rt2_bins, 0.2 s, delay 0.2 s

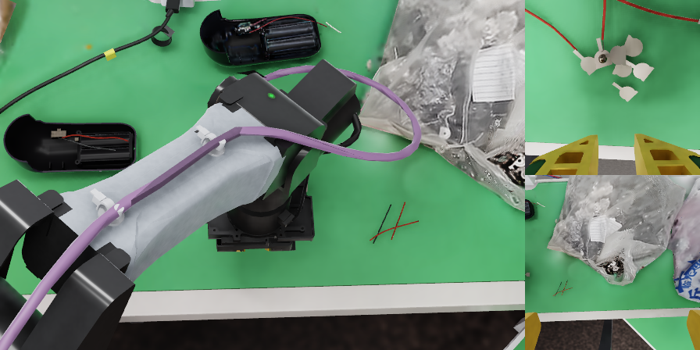R 277 -277 307, 46 -1 -89, -2 -100 0, 93. L 235 16 38, -9 7 -99, 0 -100 -7, 19. Camera 18 1 856, 33 0 -94, -3 -100 -1

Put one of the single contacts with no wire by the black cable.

0 128 128 128 128 128 128 0 130 126 126 127 126 127 201
